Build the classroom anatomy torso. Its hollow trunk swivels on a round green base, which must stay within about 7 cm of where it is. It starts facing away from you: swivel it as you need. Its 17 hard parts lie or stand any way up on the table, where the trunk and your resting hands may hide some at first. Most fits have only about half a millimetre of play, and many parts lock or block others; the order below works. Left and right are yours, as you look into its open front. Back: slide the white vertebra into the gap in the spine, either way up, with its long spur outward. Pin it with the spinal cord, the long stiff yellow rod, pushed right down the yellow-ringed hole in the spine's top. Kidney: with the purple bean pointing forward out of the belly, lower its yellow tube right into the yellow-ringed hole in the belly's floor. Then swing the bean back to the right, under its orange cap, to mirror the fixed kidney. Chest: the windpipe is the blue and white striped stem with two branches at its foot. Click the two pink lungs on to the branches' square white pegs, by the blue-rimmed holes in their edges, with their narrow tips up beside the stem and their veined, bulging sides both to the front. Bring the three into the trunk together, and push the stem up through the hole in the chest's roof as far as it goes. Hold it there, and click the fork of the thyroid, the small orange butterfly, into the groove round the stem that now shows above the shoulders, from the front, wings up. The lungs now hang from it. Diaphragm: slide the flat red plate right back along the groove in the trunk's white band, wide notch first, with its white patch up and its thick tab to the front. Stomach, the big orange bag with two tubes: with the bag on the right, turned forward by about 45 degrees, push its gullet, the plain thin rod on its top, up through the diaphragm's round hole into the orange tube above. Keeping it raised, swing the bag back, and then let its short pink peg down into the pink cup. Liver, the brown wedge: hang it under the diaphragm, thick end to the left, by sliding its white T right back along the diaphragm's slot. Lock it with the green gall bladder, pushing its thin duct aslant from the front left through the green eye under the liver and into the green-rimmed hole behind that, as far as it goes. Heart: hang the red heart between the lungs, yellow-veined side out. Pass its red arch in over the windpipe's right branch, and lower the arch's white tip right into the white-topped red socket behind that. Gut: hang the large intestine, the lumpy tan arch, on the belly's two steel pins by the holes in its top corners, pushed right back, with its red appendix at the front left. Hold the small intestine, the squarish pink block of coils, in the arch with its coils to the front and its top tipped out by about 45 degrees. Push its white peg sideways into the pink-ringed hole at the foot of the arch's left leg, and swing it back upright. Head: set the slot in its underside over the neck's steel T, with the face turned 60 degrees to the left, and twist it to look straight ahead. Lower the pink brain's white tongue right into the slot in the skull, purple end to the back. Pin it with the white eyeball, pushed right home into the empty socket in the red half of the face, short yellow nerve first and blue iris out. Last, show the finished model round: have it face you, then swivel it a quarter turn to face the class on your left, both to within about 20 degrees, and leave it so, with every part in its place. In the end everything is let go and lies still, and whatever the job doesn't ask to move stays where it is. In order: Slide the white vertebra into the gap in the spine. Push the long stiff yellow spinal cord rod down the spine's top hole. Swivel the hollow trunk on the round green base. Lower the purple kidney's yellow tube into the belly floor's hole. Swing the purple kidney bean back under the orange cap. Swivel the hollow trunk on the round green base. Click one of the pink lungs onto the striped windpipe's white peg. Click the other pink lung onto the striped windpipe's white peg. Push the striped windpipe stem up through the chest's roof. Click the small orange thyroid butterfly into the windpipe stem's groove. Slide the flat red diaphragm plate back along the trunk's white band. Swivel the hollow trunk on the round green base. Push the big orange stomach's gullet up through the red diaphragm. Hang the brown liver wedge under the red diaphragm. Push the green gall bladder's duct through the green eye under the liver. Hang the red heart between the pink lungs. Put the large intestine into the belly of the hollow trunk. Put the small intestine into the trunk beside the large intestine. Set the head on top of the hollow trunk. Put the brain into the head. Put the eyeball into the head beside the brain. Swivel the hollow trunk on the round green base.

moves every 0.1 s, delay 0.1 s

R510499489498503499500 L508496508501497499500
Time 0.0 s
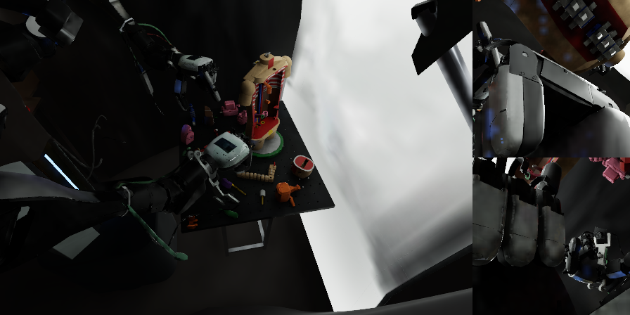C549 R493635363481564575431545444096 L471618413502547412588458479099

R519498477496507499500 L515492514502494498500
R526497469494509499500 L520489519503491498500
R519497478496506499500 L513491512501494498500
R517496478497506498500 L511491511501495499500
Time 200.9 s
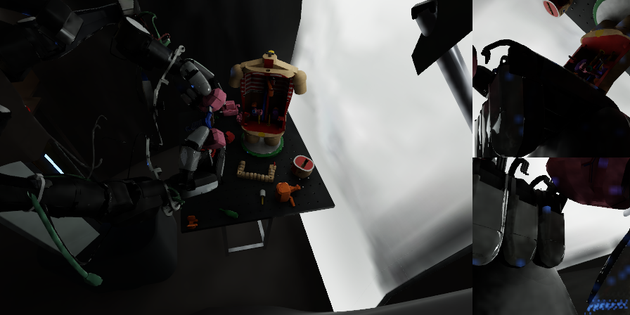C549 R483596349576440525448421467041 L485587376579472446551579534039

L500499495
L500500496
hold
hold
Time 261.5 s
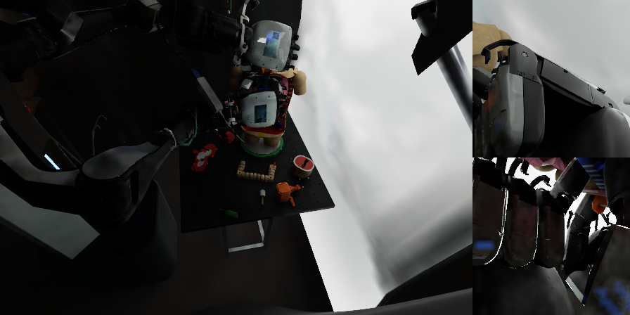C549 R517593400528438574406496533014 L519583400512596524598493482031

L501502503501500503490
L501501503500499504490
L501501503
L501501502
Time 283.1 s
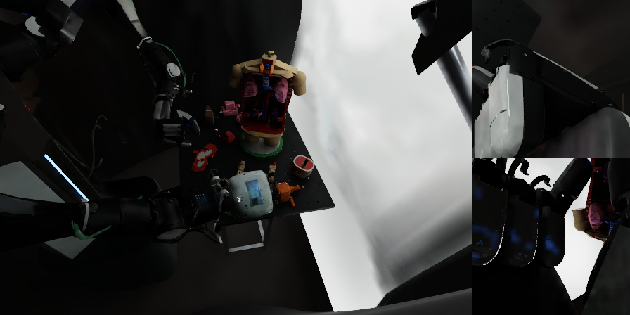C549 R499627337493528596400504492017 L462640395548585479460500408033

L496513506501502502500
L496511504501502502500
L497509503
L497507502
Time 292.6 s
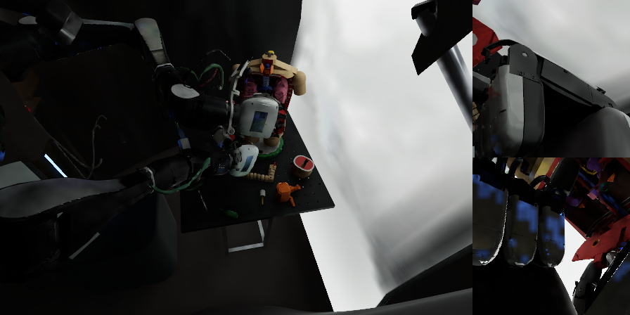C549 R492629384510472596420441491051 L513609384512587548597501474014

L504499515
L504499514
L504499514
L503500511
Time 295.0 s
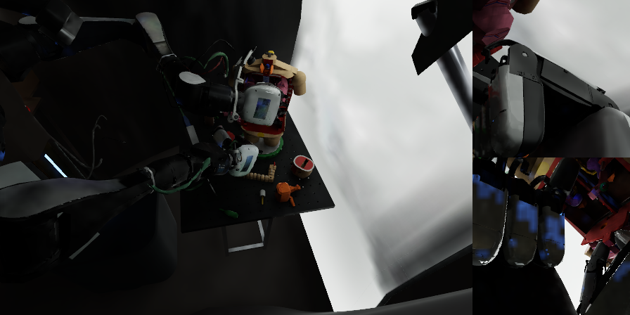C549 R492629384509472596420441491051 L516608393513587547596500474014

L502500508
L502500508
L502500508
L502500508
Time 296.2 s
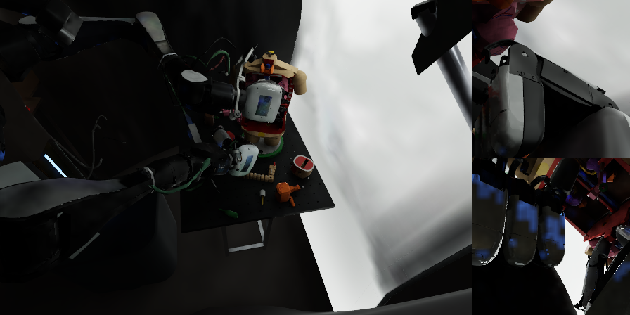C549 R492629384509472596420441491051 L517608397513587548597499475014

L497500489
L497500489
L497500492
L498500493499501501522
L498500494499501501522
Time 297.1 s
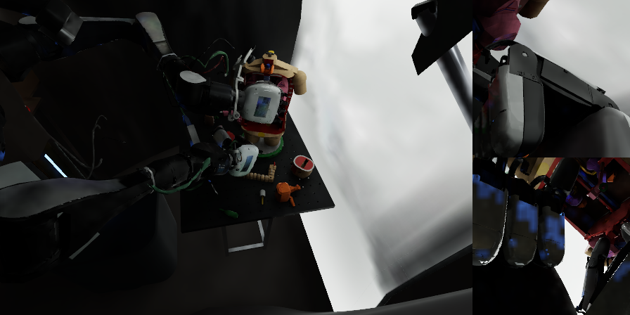C549 R492629384509472596420441491051 L516608394511587548597501476025

L500493491500500500505
L500495494
L500494495
L501494495
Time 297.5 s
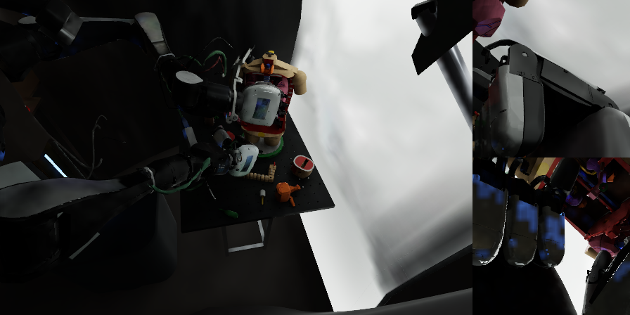C549 R492629384509472596420441491051 L515606390511587548597501476027

L501494494
L501496496
L502497499
L502498501
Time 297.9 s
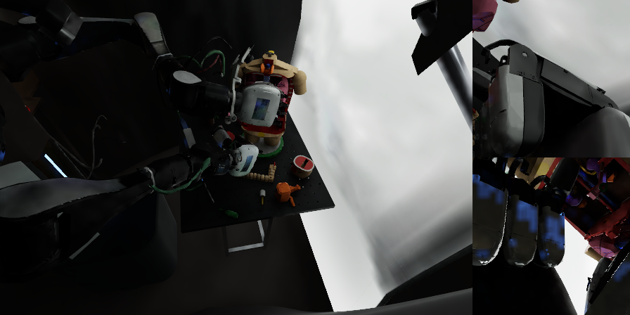C549 R492629384509472596420441491051 L514605388511587548597501475027

L503498502
L503498502
L502498502
L502498501
hold
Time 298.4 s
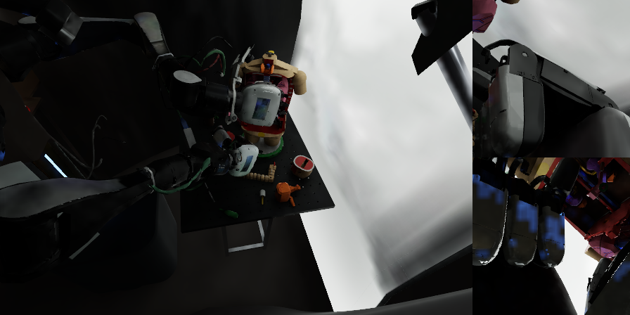C549 R492629384509472596420441491051 L514604388511587548597501476027

hold
hold
hold
R506506487495500496500 L501504502504500499471
R511512474490501491500 L503507504507500498471
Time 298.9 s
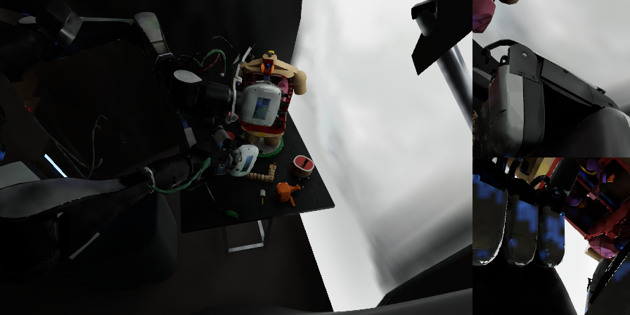C549 R492629384509473596420441491051 L515604388512587548597501475023

R510510477492501492500 L502508503506500499483
R514510472491502491500 L501510502506500499500
R514511468489501489500 L502509502508500498500
R510508477492501492500 L501507501506500499500
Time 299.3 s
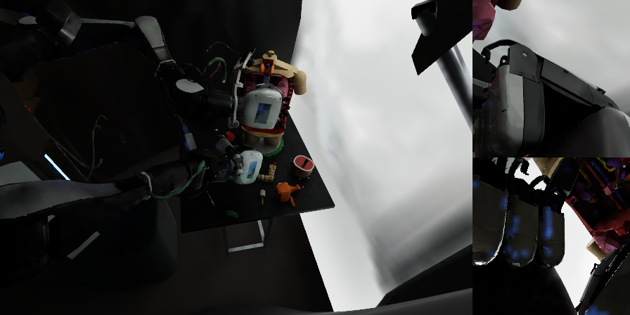C549 R495633376505484598413451497051 L516606390514582556597500475000

R511506474491501492500 L501508502506500499500
R512507469489500489500 L503508503509500498500
R513507464487500487500 L502508504506500499500
R515506461486500486500 L500510503
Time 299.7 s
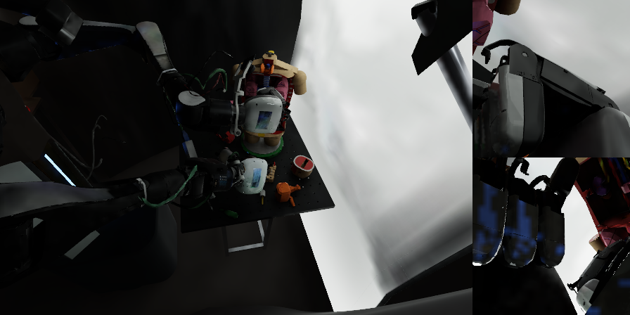C549 R499636367503496600407463502051 L517608391517575564597500475000

R514502462486499487500 L500507503
R513501463487498487500 L501506504
R512499464487498487500 L501503504
R511499463486498487500 L500503505
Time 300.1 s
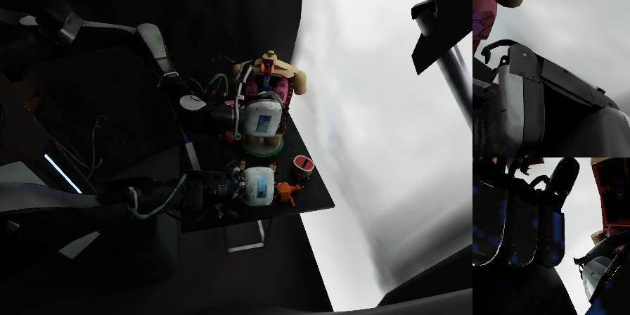C549 R503637354501513599402481504052 L518610392516575564597501475000

R510497465487497487500 L500502505
R509496467487496487500 L500502505
R506497478491498492500 L500502503
R505496481492498493500 L500502502
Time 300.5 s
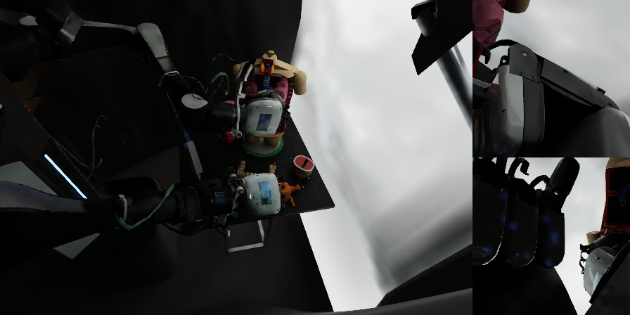C549 R506636343500530596400498501052 L518610394516575564597501475000

R504495481492497492500 L500502502
R504496481492497492500 L500502503
R503495482493497494500 L500502503
R502496486494497495500 L500502503
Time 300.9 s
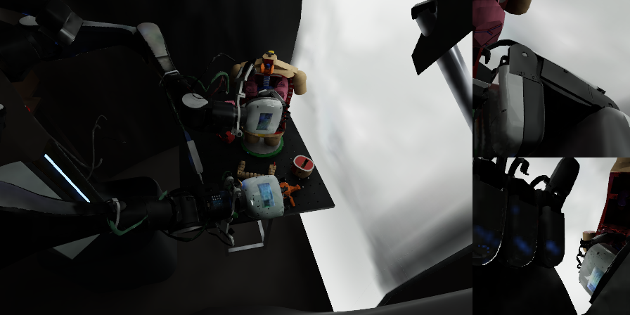C549 R508635337499539592400508496052 L518610394516575564597501475000

R502496487495498495500 L500502503
R502497489495498496500 L500502503
R502497490495498497500 L499502503
R502497491496499497500 L499502503
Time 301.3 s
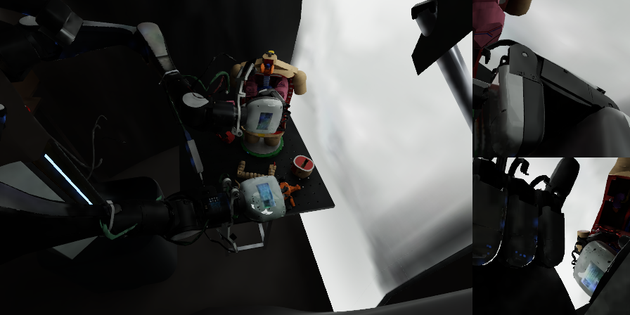C549 R508633333498545589401513491052 L518610394516575564597500475000

R501498493498500498500 L500502504
R501499495 L500502506
R500500497 L500502505
R500500498 L500502504
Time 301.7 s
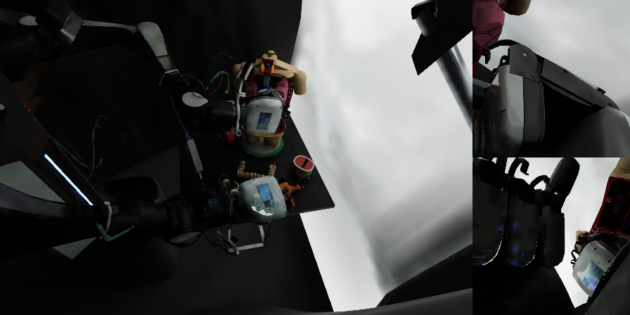C549 R508633332498547588402515490052 L518610394517575564597500474000

R500500498 L500502504
R501500498 L500502504
L500502504
L500502504
L500501504
L500501504
L500501503
L500501503
L500501503
L500501503
L500501503
L500501503
L500501502
L500500502
L500500502
L500500502
L500500502
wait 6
R505499503496495495500 L498499495
R510497506492490490500 L497497489
R513496507491488487500 L496496484
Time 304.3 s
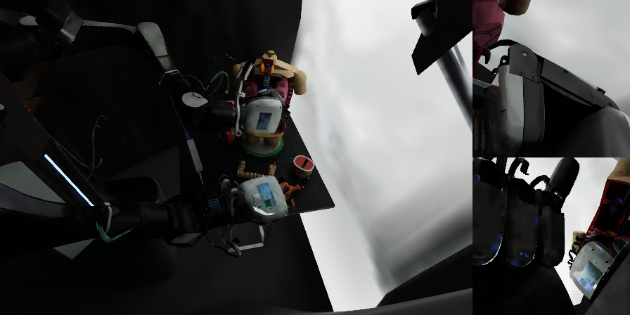C549 R509632331497551586403519486052 L518610394517575564597500474000

R513497509491488487500 L494495479
R512498510491488488500 L489488477505505502500
R512498510491488488500 L485482475511509505500
R511498510491488488500 L483480474513511505500
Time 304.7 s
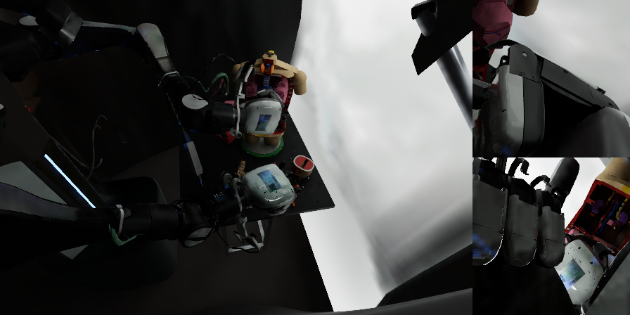C549 R514631333493563577411532466052 L516609395511571570597506477000

R511498510491488488500 L483481473513512505500
R510498511491488488500 L483483476513512506500
R510499511491488488500 L484485479512511506500
R509499511491488488500 L485486481512511506500
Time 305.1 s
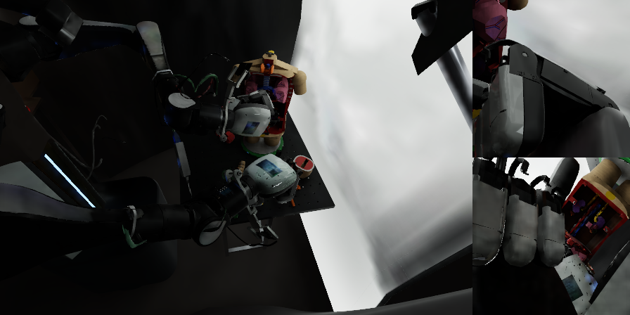C549 R518630336492574567424539448052 L510604393511556582593522472000

R509500511491488488500 L485487482513511506500
R508500511491488488500 L485489484513510506500
R507501511491487488500 L485490485512510507500
R506501512491487488500 L486492486512510507500
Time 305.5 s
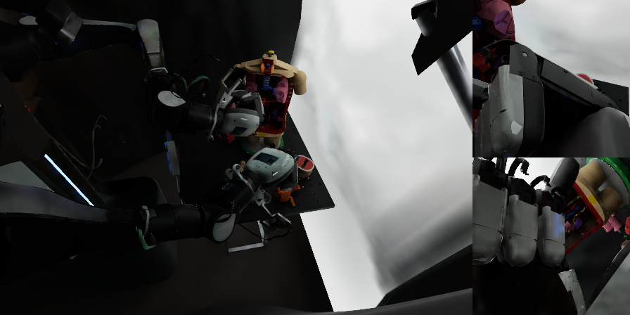C549 R521630340495584555441542431052 L505601394512539591588539472000

R506501512490488488500 L487493487513510507500
R506502511490488489500 L488494489513510507500
R505503511491487489500 L487495489512510508500
R505504510490487489500 L487497491512509508500
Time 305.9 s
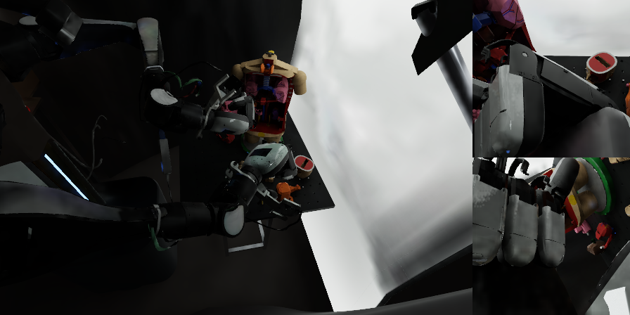C549 R523630343500591541461538416052 L501599395515521596580555475000

R504504510490488489500 L488498491512509508500
R504504510490488490500 L489500492512509509500
R503505510490487490500 L489500492512509509500
R504506509490487490500 L489501493512509509500
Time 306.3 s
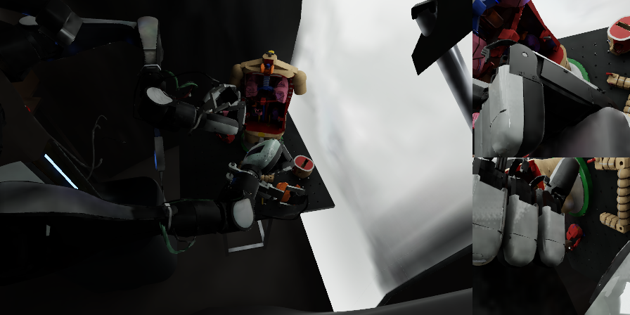C549 R525632346508596528482529406052 L497599398520504598569570483000

R504507508489488490500 L489502494511509509500
R504508507489488490500 L494500497505507505500
R503508507489487490500 L500497501500505500500
R503508506489487491500 L504494503498505498500
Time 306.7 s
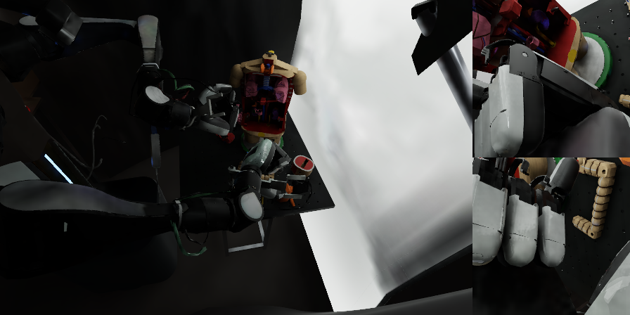C549 R526635348517597514502514401052 L494601403524494597560580490000

R504508506488488491500 L504494504498505498500
R503505505493493495500 L502495502498506499500
R501502504499497498500 L500497501498508499500
R500499503 L500497502498509498500
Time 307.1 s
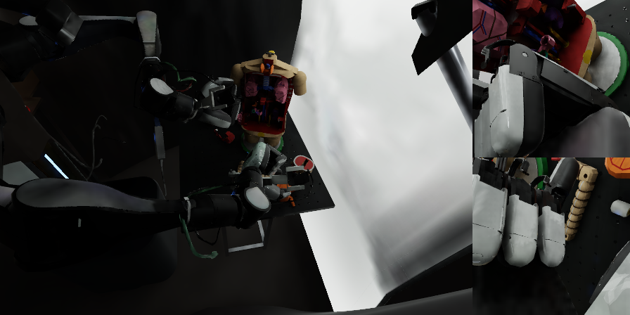C549 R527638349525597505515501401052 L495600409526494596559580489000

L500496507499508498500
L502495510499507498500
L503495510499507498500
L505496509498507498500
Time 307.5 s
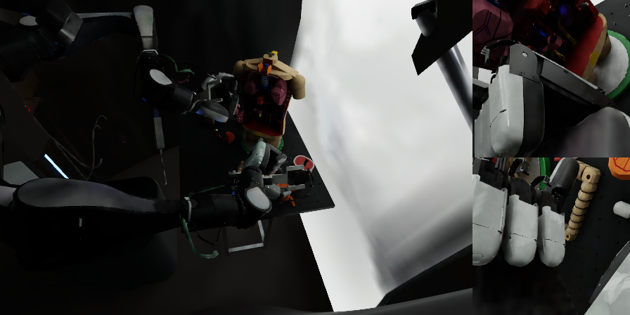C549 R527637349525597505515501401052 L496600415533494594558580485000

L507496508498507499500
L508496508498507499500
L509496506498507498500
L506496500498506498500
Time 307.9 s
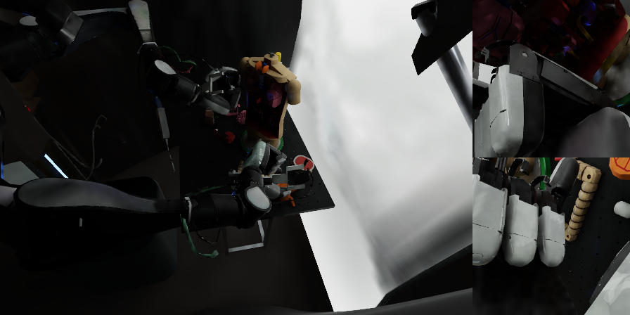C549 R527637349525597505516502401052 L499600422539494592557580481000

L498497491499504498500
L493497484499504498500
L492497480499505499500
L496496478498506499500
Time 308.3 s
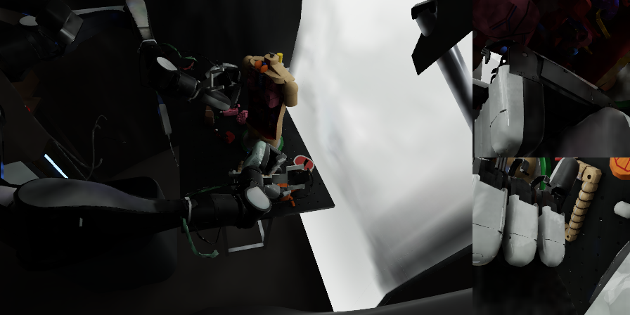C549 R527637349525597506516502401052 L498600426537493593558580482000

L496496479498506499500
L495496479498505498500
L493497479498505498500
L493497478499506499500
